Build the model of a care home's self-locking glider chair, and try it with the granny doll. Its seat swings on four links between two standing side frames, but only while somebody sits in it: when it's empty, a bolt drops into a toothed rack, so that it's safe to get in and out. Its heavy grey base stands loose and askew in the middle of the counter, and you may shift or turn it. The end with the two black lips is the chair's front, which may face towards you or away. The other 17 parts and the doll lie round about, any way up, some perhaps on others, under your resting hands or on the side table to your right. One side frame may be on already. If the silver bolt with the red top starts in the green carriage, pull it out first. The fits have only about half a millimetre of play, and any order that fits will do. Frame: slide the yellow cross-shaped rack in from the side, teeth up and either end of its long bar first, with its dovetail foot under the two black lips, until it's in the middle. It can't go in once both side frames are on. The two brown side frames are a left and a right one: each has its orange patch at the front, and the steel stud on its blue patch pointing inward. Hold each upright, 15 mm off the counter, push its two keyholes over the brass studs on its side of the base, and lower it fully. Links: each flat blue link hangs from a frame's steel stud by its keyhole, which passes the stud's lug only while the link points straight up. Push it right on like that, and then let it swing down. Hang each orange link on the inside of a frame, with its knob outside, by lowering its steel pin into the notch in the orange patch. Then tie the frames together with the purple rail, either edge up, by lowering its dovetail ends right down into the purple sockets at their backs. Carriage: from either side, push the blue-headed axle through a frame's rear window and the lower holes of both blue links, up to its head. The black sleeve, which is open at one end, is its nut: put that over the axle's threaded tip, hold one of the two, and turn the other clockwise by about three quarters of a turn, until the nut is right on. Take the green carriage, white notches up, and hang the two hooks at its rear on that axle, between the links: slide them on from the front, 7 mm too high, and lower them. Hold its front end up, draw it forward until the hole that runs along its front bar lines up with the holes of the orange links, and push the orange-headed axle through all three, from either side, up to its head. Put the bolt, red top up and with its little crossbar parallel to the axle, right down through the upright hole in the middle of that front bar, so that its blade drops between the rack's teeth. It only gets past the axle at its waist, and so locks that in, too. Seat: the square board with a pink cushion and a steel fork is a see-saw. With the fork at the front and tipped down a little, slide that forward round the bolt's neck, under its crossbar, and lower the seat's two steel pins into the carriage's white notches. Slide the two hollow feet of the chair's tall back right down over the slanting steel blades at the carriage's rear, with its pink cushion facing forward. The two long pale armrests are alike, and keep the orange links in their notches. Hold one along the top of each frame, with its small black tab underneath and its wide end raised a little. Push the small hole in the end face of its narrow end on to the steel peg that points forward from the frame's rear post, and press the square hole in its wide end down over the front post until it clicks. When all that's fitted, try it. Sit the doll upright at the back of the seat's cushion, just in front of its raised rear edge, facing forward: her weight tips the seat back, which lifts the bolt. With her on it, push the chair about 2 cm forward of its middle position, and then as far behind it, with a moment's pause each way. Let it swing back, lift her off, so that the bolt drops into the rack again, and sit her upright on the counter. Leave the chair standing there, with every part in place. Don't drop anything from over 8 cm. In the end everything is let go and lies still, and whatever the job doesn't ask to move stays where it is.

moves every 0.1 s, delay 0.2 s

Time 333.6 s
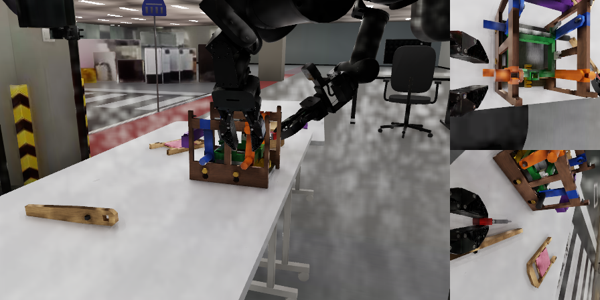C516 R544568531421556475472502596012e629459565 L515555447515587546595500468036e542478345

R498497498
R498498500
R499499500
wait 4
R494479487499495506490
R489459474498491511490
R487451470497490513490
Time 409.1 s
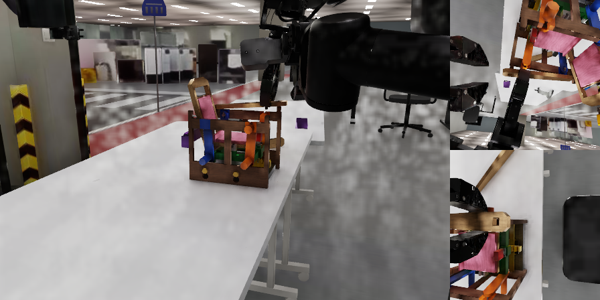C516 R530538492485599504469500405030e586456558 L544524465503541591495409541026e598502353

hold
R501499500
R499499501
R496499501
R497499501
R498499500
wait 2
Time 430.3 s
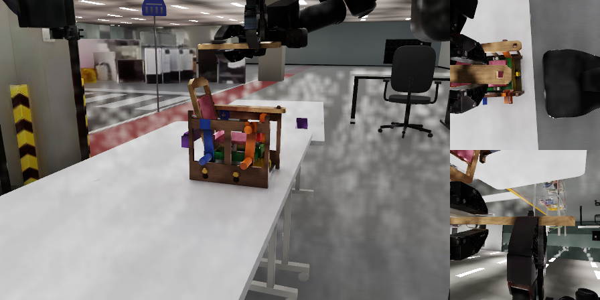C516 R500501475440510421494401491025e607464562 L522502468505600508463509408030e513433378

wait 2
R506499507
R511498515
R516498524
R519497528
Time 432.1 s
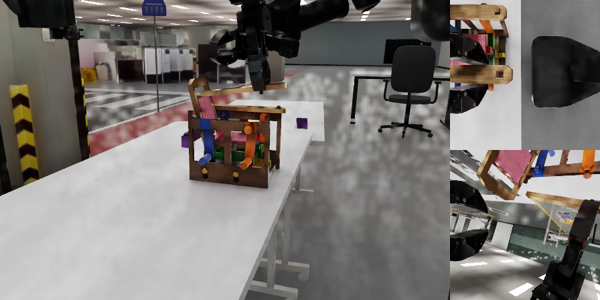C516 R496503494433515427507404475026e611460565 L524525457513599496469500405030e514443377

L500513499e502511501
L500512499e502511501
L501509500
L500508501
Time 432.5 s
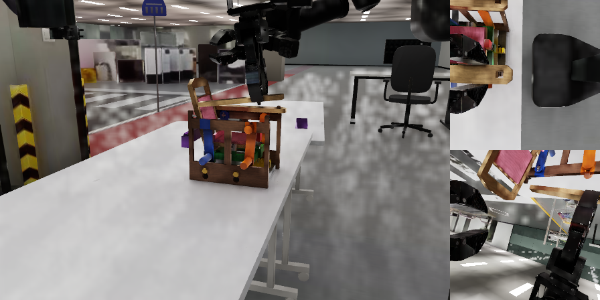C516 R495503494433515427507404474026e611460565 L523531455513599496470500405030e515446376

L500508501
L500508500
L500508500
L501506500
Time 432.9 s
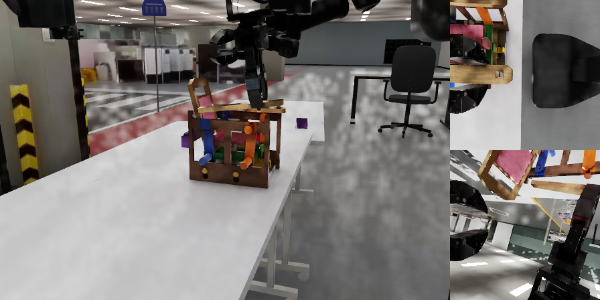C516 R495503494433515427507404474026e611460565 L523534455513599496470500405030e515448376

L501503500
hold
hold
hold
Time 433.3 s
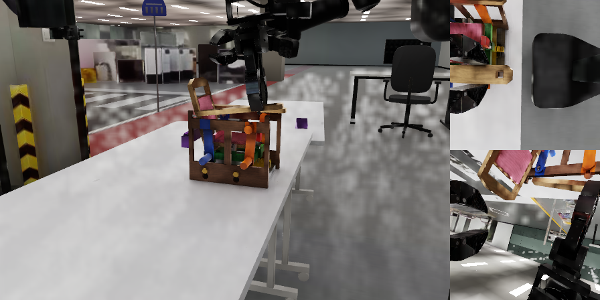C516 R495503494433515427507404474026e611460565 L523535455513599496470500405030e515449377

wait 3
L499503500
L498506500500500501490
L498507500
L499505500500500501490
L498503500
L497501501
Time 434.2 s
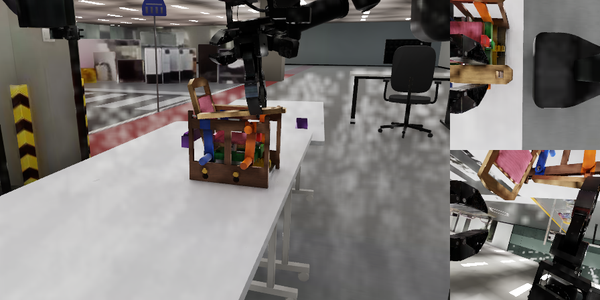C516 R495503494433515427507404474026e611460565 L522538456512599496469500405030e515449377

L495500502
L493500502
L493500502
L493500502
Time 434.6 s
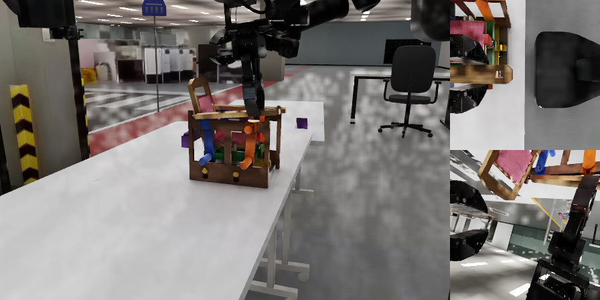C516 R495503494433515427507404474026e611460565 L521538456511599496469500405030e515449378

L495499502
L497499501
L498499500
L498499500
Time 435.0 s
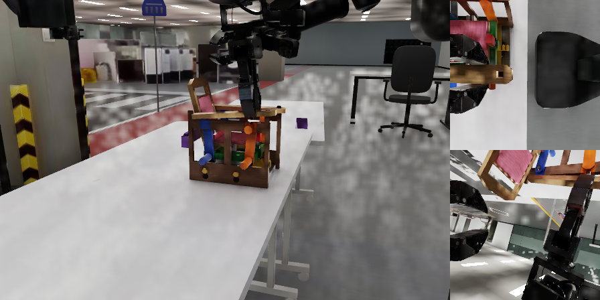C516 R495503494433515427507404474026e611460565 L519539456512599496469500405030e515450379

L498499500
L498499500
L499499500
hold
L500502500501500503490
L501504500502500505490
L502506500502500505490
L502507500501500505490
L501506499501500503490
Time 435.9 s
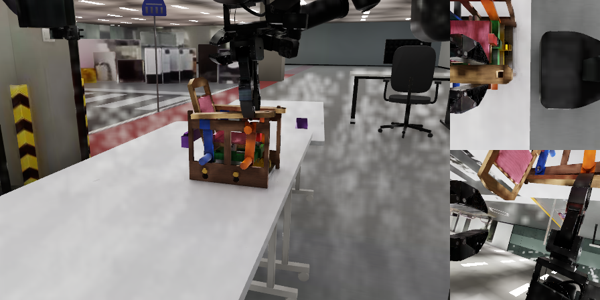C516 R495503494433515427507404474026e611460565 L519539457507600498469500405030e515450378

L501507498501500502490
L501508498501500503490
L501508498
L502505498
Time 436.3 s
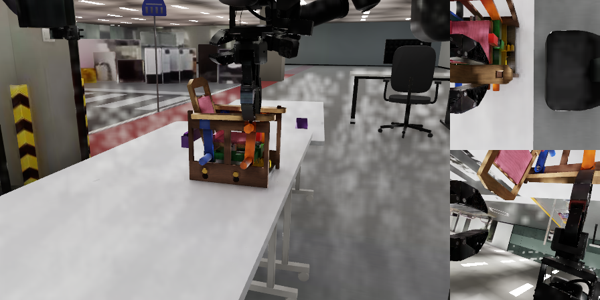C516 R495503494433515427507404474026e611460565 L519541457501600500469500405030e515450377

L501504498
L501503498
L501503498
L501503498
L501503498
L501503498
L501503498
L501503498499500501521
L501503498499500501521
L501503498500500500518
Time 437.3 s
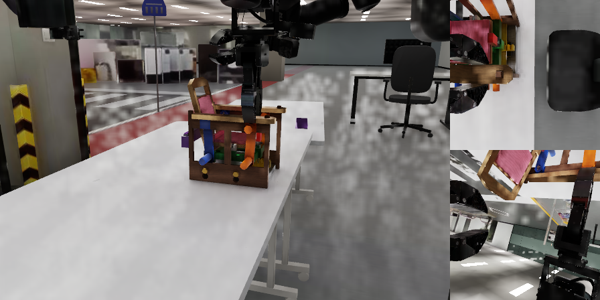C516 R495503494433515427507404474026e611460565 L519542457500600500469500405030e516451376

L501501500500500500508
L501500500
hold
hold
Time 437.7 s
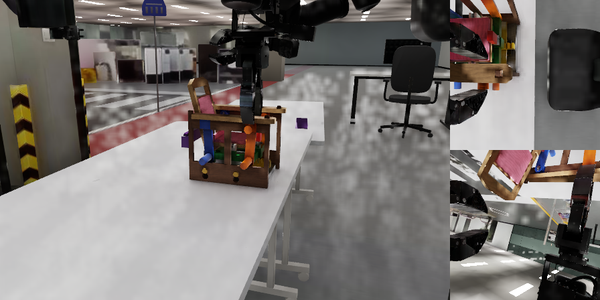C516 R495503494433515427507404474026e611460565 L519543457500600500470500405049e516451376

hold
R507506512503503497540 L500494500
R515512524505507494540 L500488500
R519515529506509493535 L499484501
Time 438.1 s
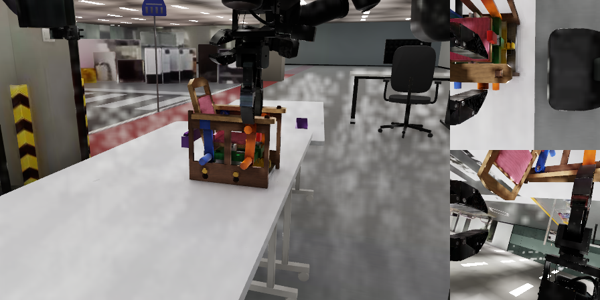C516 R496504495433516428506404473030e612459565 L519543456500600499469499405050e516451376

R513510516504505496517 L498488501
R513510516503505496507 L498484501
R517514523504507494500 L499478500
R520517528506509493500 L497474502
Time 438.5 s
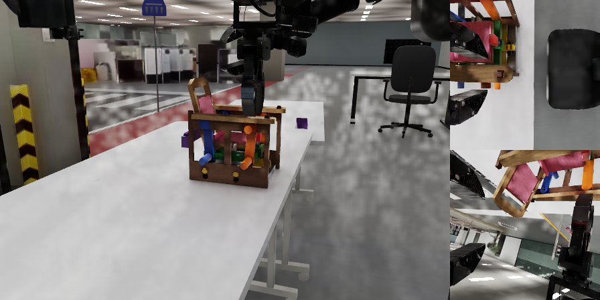C516 R501508505427526436497406466069e620453567 L520538456500600499469499405050e515449375

R514511517503505495500 L498483501
R515511516503505495500 L498493501
R517514524505507494500 L499498500
R520517528505508493500
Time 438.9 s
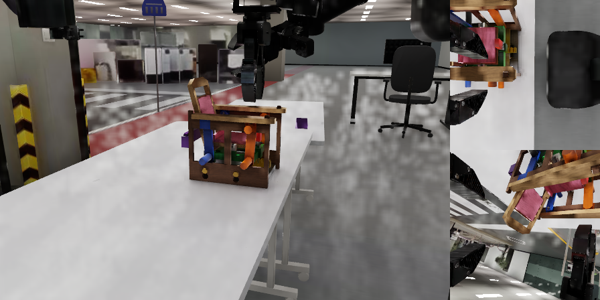C516 R507512514424535446486409461070e627447568 L519531457500600499469499405050e515446374

R513511516503506495500
R514511517503506495500
R518514523504507494500
R520517529506509493500
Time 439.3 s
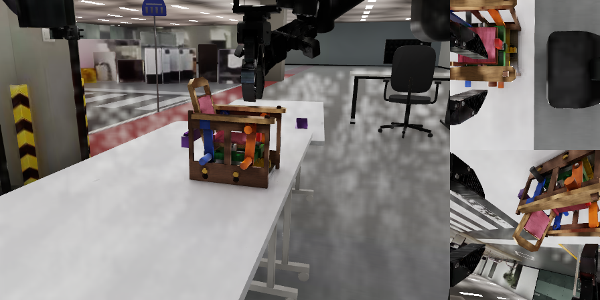C516 R512517524422544456475413457070e632442569 L519531457500600499469499405050e515446374

R514511516503505496500
R514511516503505496500
R517514524505508494500
R521516528505509493500
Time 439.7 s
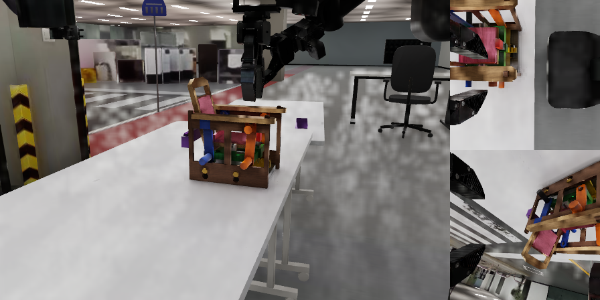C516 R518522533421552467465418454070e636437568 L519531457500600499469499405050e515446374

R514511516503505495500
R514512517503505495500
R517514524505508494500
R521517529506509493500
